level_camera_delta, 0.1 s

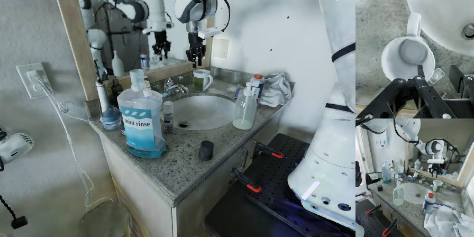R 104 221 962, 11 99 7, -71 12 -69, 41. Camera 379, -1 50 87, 100 1 0

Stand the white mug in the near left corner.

R497507508501499502499
